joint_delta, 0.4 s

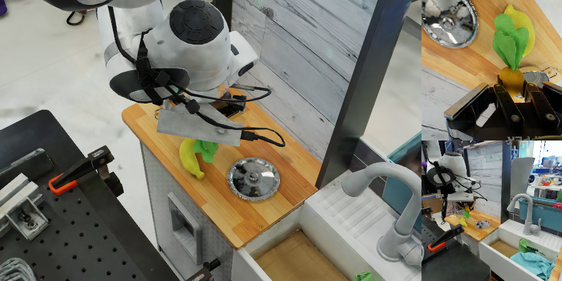R joints 0 52 19 -118 33 186 -68, 571 179 80, 23 24 -94, -70 72 1, 27. Camera 193 -365 853, 35 50 -79, 82 -57 0

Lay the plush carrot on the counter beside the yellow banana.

R491537510527489519490473
